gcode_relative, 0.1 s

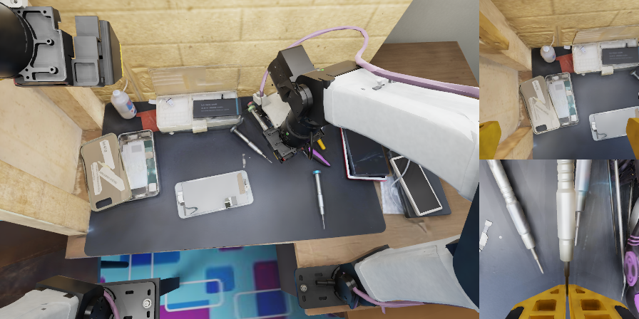R 275 -137 46, 9 6 -99, 46 -89 -1, 2. L 279 171 319, 49 0 -87, -2 -100 -1, 94. Camera 52 -4 570, 36 -7 -93, -8 -100 4

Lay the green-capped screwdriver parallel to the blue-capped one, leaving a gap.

T1 G91 G1 X0.2 Y0.6 Z0.5 A0.0 B-0.1 C0.0 S0.2
T2 G91 G1 X0.0 Y0.0 Z0.0 A0.0 B0.0 C0.0 S94.4
